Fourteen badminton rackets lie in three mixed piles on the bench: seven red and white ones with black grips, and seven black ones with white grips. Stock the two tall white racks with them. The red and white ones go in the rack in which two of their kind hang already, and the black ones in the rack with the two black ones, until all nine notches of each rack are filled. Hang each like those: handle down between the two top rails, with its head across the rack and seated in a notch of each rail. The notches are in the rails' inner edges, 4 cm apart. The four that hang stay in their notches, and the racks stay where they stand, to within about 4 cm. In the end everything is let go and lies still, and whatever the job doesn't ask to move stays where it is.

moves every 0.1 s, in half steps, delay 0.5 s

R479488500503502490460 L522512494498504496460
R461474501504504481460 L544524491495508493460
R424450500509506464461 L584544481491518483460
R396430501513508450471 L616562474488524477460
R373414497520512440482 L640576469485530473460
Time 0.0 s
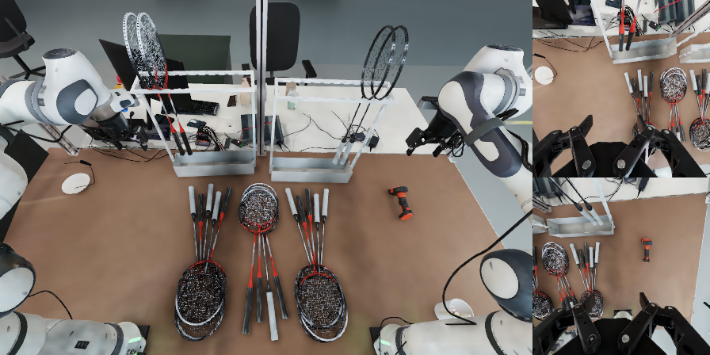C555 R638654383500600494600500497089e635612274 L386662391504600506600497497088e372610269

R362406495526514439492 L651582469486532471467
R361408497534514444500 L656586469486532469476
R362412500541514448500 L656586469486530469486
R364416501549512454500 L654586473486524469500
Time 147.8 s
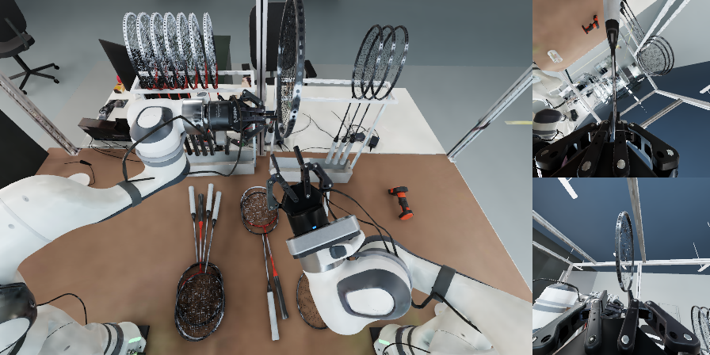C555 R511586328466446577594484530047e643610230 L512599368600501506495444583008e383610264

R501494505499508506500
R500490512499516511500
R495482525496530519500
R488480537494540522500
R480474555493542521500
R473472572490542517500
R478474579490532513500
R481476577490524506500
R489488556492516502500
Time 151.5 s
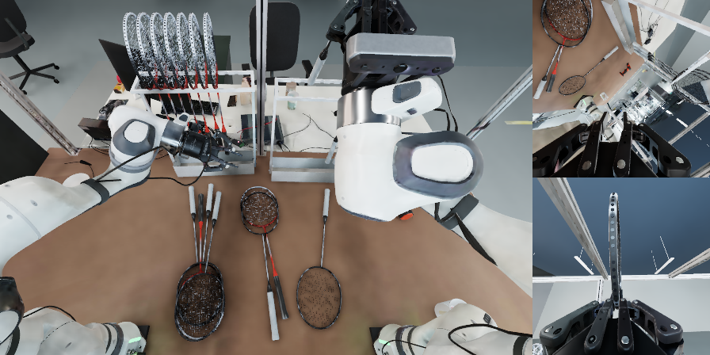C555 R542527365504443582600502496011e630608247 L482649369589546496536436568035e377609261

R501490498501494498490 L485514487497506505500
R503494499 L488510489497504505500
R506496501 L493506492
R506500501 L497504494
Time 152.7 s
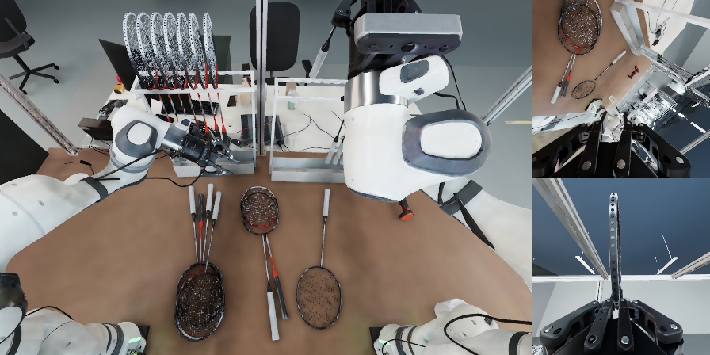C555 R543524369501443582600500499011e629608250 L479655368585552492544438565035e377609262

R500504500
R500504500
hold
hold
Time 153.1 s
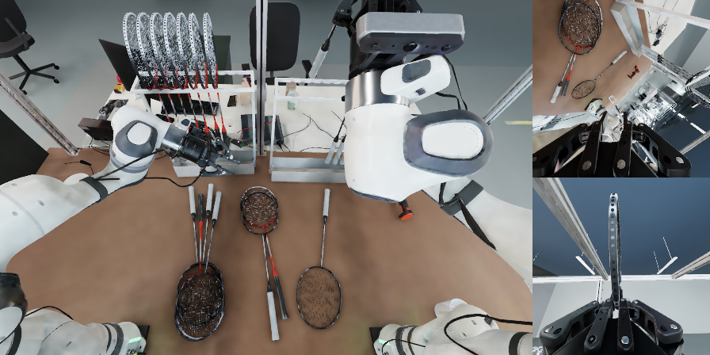C555 R543524369501443582600501499010e629608250 L479655368585552492544439566035e377609262

hold
hold
hold
hold
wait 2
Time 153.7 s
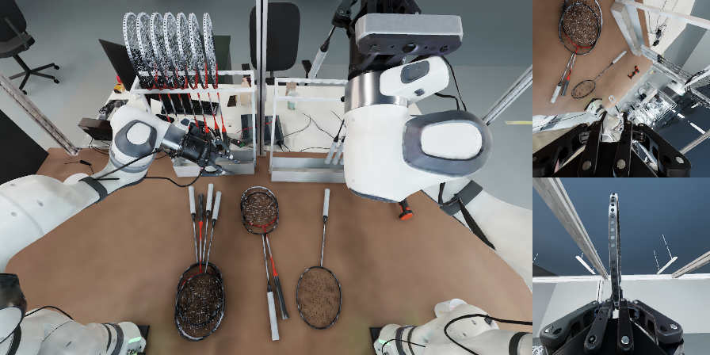C555 R543524369501444583600501499010e629608250 L479655368585552492544439566035e377609262

R505518515 L496516500502502504493
R511536529 L489532499503504506493
R518558549498500499490 L480558498505508515494
R523574564496502500490 L474578497509512521500
R529584574494500499490 L469600498512516528500
R531590580494500499490 L465614501514518529500
R534596586492498498490 L464626502514520531500
R537600593489498499490 L465632505516522532500
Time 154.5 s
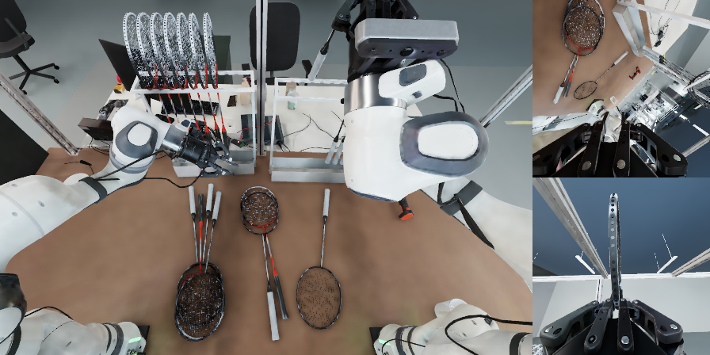C555 R544527372502444583600501499010e629608249 L478658367584554491546440566028e377609262

R537602597489498499490 L465632510518524533500
R535600600489500499490 L465632510520524534500
R534602602488500498490 L463630509520526534500
R532602601487498499490 L462628506520526534500
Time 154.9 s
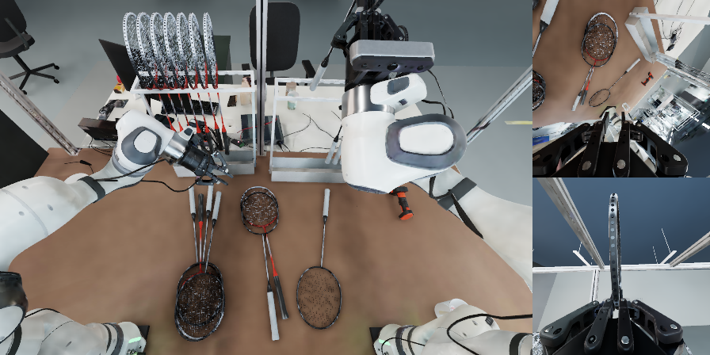C555 R549541384502448585600502498010e630608250 L472672365574567488559446560027e378609263

R531600598485498498490 L460628505520528534500
R531598596482498499490 L461626503521530532500
R533598592480498498490 L460628502521532532500
R531598591478498499490 L461628501520534534500
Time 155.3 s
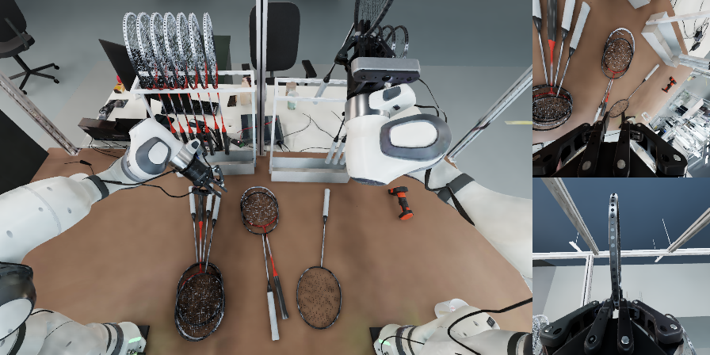C555 R557558399503454589600502498010e630608253 L464691363557581485575456549027e379610266

R532600590478498499490 L462628499520536534500
R532600590475498500490 L463628497520538534500
R528600588475500500490 L467626497517538531500
R524598583477500500490 L471626498516536528500
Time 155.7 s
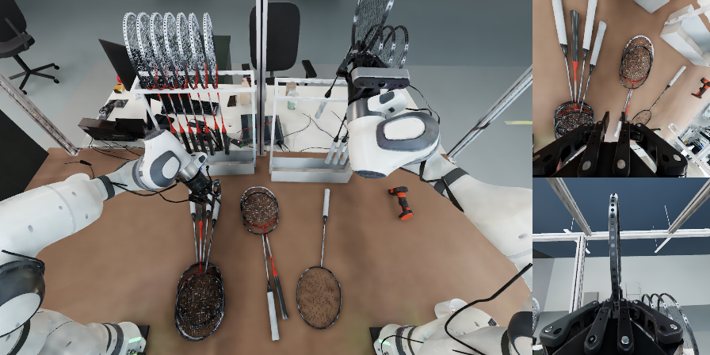C555 R565576414503464593600502498010e629609258 L455710362538591486588469535027e381611269

R516594573478500501490 L479622500513530521500
R509592565481498501490 L488620500511526518500
R503588555483498502490 L497616501507518511500
R501584547484498500490 L505614503506512506500
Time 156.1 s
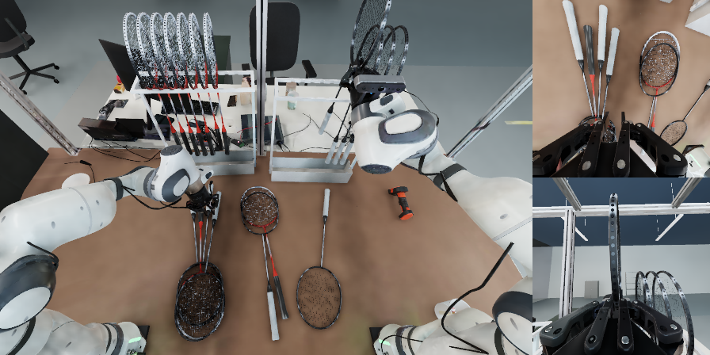C555 R573593426502477597600501498010e628610263 L446729361516598489597486518027e383613273

R497572537488498500490 L511606504505506503500
R493564528490498501490 L515600506
R488552521 L518582505
R486542513 L519566506
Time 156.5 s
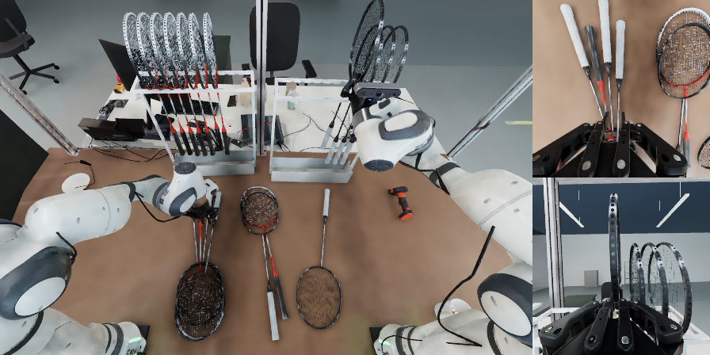C555 R579611435502489599600501498010e627611269 L440746359502600493600498503027e386615278

R485522510 L518544508
R486506508 L517526510
R485502505 L517514510
R485502505 L516508512
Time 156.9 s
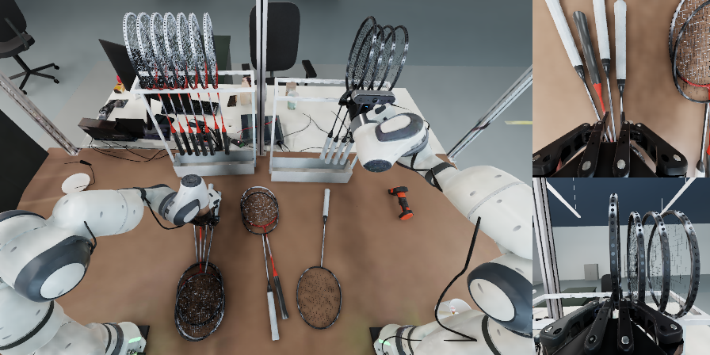C555 R582623440502497600600501498010e626612273 L439761358499600494600501500027e390619285

R485502505 L516508512
R485502505 L514508508
R485502505 L509508508
R485502505 L505506507
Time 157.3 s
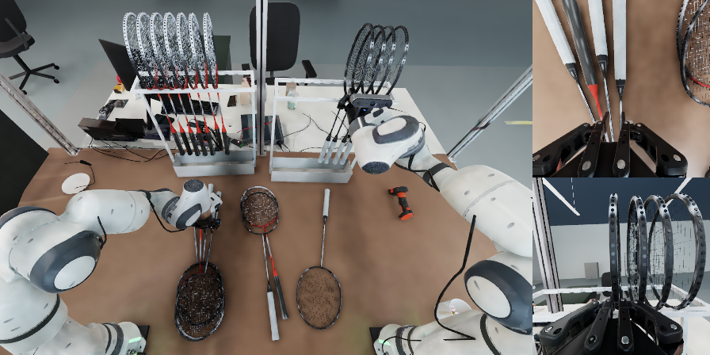C555 R582627440502498600600502498010e625613274 L439767358499600494600501499027e391622288

R488500505 L500504507
R493496505 L499502506
R499490502 L498500503
R503490502
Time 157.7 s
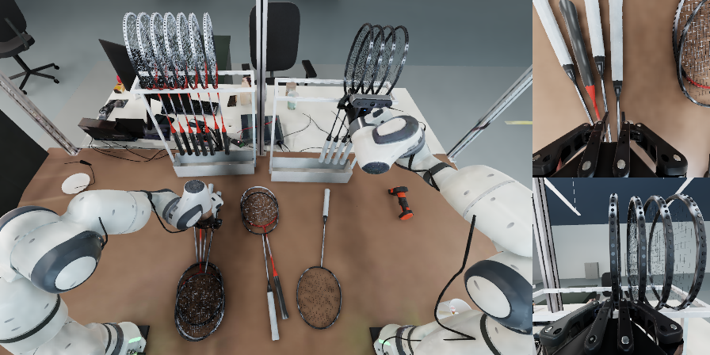C555 R581627441502498600600501498010e625613274 L441767358500600495600500499027e392622288

R505490503
R503490502
R504492500
R504494500
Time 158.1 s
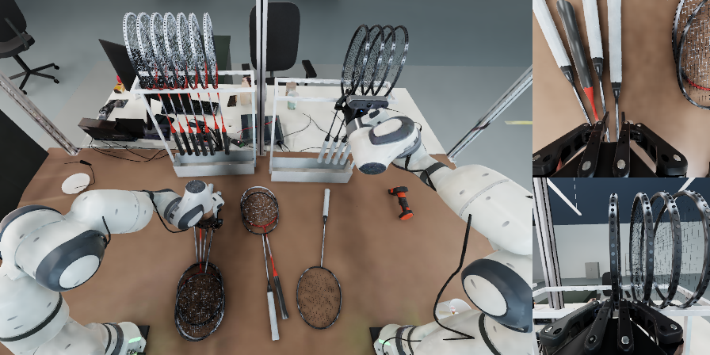C555 R579629441501498600600501499010e625613275 L441768359499600495600501499027e392623289

R504498500
R504500500
hold
hold
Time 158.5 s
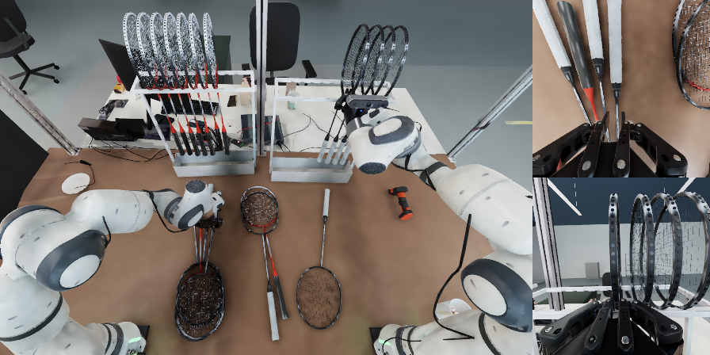C555 R579628441501497600600501499010e625613275 L441768359499600495600501499027e393623289

hold
L499508497
L502518497
L505528496
L507534495
L506528497
L505520499
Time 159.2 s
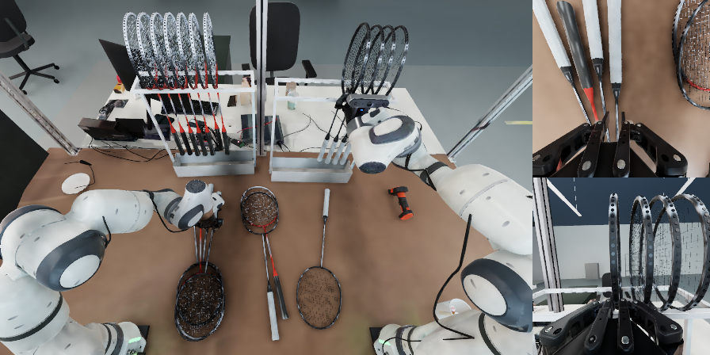C555 R580627441501497600600501499010e625613275 L441768359499600495600501499027e393623289

L503510502
L504506505
L504504505
L503504502
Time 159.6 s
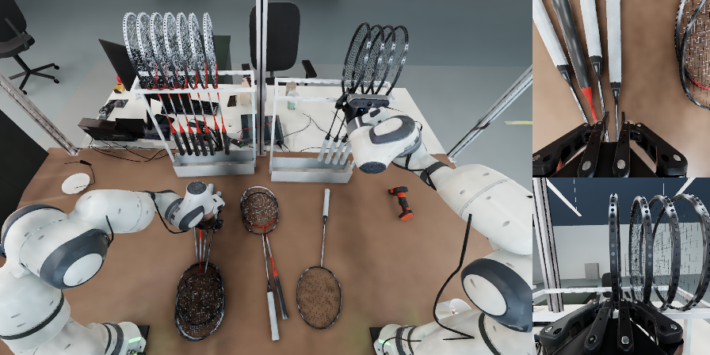C555 R580627441502497600600501498010e625613275 L441771358499600495600501499027e393624290

L503504502
hold
hold
hold
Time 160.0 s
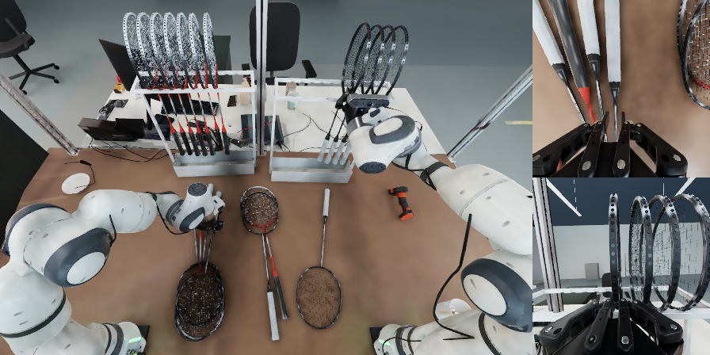C555 R580627441502497600600501498010e625613275 L442772358499600495600501499027e394624291

hold
hold
hold
hold
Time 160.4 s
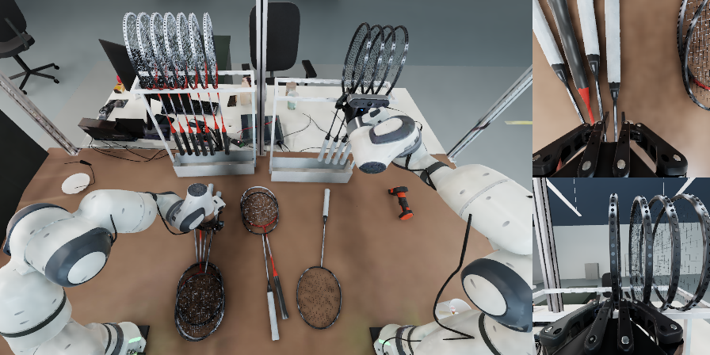C555 R580627441502497600600501498010e625613275 L442772358499600495600501499027e394625292

R500500500500500500518 L499506497
R500500500500500500518 L499514497
R499500486500500500518 L499522497
R499500474500500500508 L501526498
R499502453 L501528498
R499500433 L500526500
R497498408 L500518500
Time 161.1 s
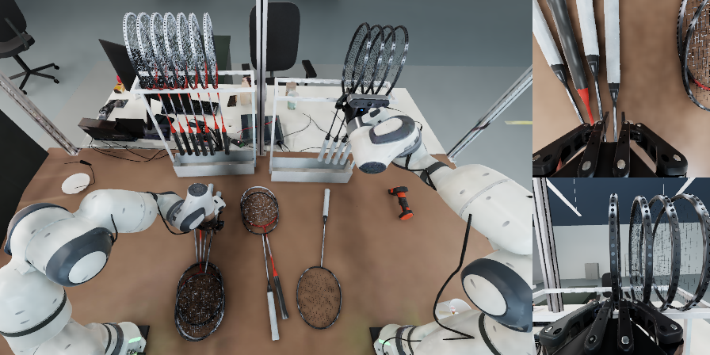C555 R580627441502497600600501498015e625613275 L442773359499600495600501499027e394625292

R495498391 L499510502
R486496379505502499500
R480494373508502498500
R467488375511500497518 L499498502500500500473
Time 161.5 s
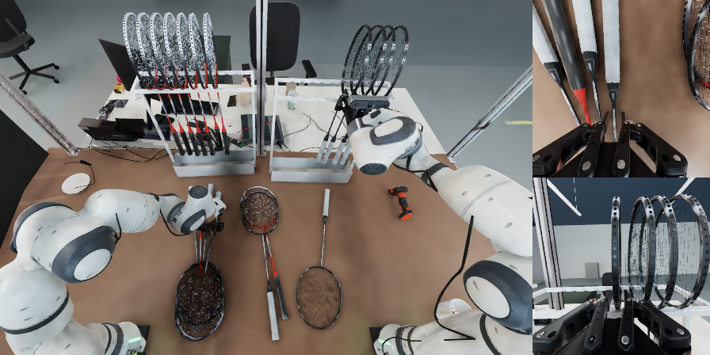C555 R580628439501497600600501499029e626612273 L442776358499600495600501499027e395626294

R457484381514500496518 L499498502500500500473
R447478391518500497515 L497500501500500500476
R438474403521500496506 L498500499500500500486
R431472412522498494500 L498476499500500500492
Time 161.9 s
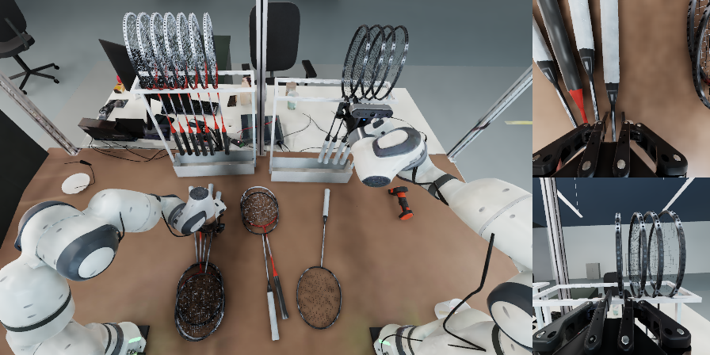C555 R578627427501496600600502499029e629610263 L442778358499600495600501499027e395628295

R428470417523498497500 L498452499500500500493
R428468420523498497500 L500406500499498497493
R430468421522498499500 L502364497
R433466420522498499500 L511326493492488491493
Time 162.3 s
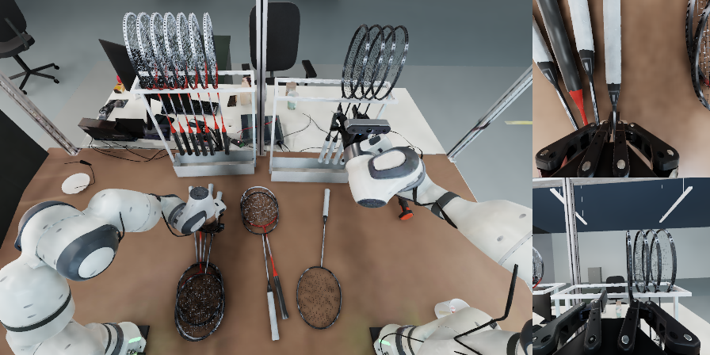C555 R570624412499490599600501501047e633608253 L442778358499600495600501499008e395627295

R435466419522496499500 L519306490487482486493
R437466416520496498500 L534304489482472476493
R441466413520496498500 L545310489477466468493
R445464411520498498500 L558320492473462462493
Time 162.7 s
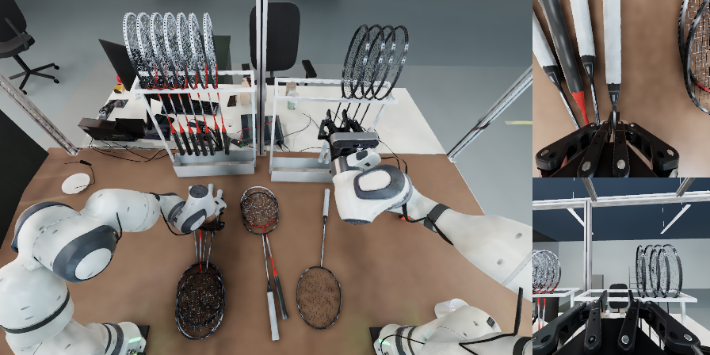C555 R557619401497479598600499503047e633608249 L443774360500600497600500499008e394626293

R449464408518498497500 L565326496470462455493
R450464407516498496500 L564328500468468452493
R455464405515500495500 L563326503467472449492
R459466403515500495500 L558320508468482447492
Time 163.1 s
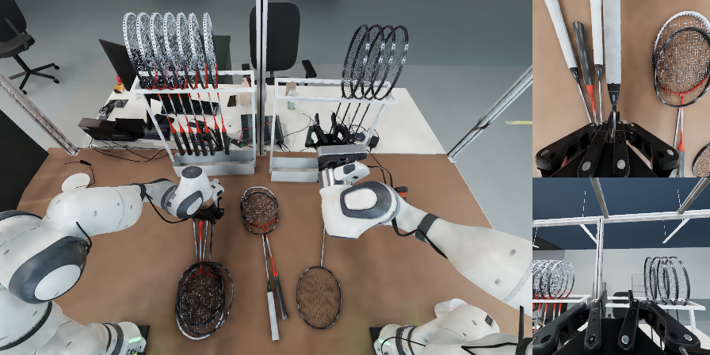C555 R546614389494469595600498505047e633608246 L448748362508599493599493512008e388618283

R463468403513500494500 L554316510468490443492
R467472401511500493500 L550312513470496439492
R471474401511500493500 L546310517471500437492
R478478398509500492500 L545310519472502436492
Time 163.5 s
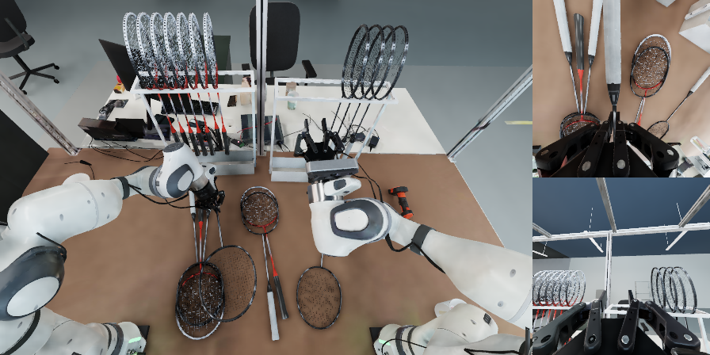C555 R536608376491461591600498509047e633608243 L456723364531594485591476535008e383614276

R482482395508498493500 L544310523473504434492
R487486394507496492500 L553314528475500435492
R493488392507496492500 L559318529477498436492
R498492391505494491500 L573322530477492439492
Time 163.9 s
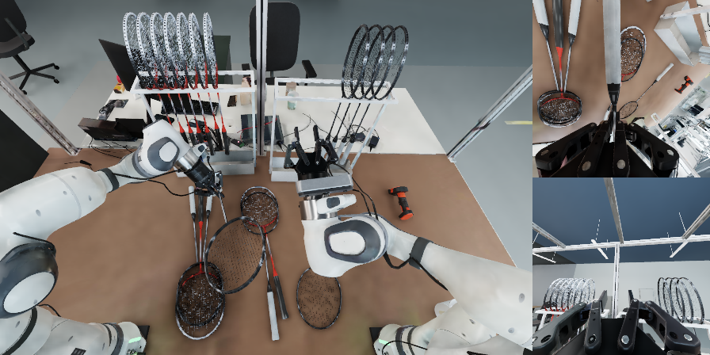C555 R527603362487454588599496513047e635608240 L463697367556579476578460549008e380613276

R501494390505494491500 L584324527476488440492
R500492394503492490500 L598328526477480443492
R497490397503490490500 L608334525479474449492
R487476430501490489500 L619346529480466454492
